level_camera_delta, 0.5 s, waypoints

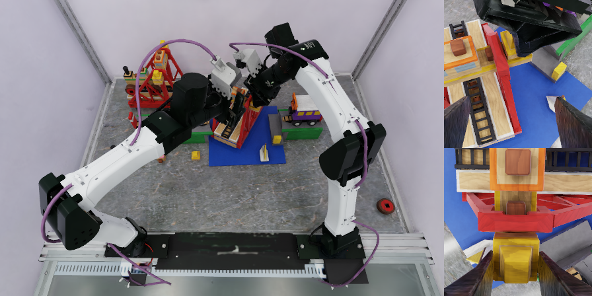R 92 614 521, -52 81 27, 47 1 88, 31. L 20 547 454, 68 29 67, 70 1 -71, 61. Camera 850, -3 87 49, 100 3 0

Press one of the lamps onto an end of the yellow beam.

R502504499501500499486 L500500500500500500499
